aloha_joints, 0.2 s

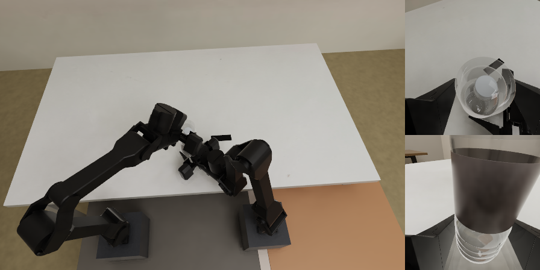R joints 42 115 16 85 0 0, 287 9 43, 72 65 -24, 67 -74 0, 54. L joints -41 73 54 -22 -2 -2, 288 6 184, 59 -47 -66, -62 -79 0, 61. Camera -133 -32 856, 51 -2 -86, -7 -100 -1
[-0.718, 1.282, 0.950, -0.385, -0.034, -0.040, 0.71, 0.734, 2.005, 0.281, 1.478, -0.002, 0.001, 0.63]

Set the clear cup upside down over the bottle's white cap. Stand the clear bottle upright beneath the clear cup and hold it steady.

[-0.713, 1.281, 0.929, -0.362, -0.023, -0.031, 0.62, 0.734, 2.005, 0.281, 1.478, -0.002, 0.001, 0.54]
